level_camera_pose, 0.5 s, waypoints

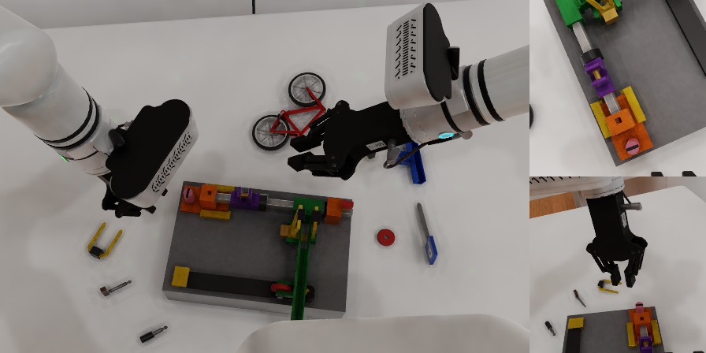R 42 589 307, -76 65 5, 14 9 99, 19. L -138 653 281, 19 98 6, -51 15 -85, 19. Camera 753, 0 91 43, 100 0 0
R510647327424565505514509599019 L466663320519598506449515415019

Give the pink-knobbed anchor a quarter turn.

R510647327424565505514509599018 L474661325502600501424503435019
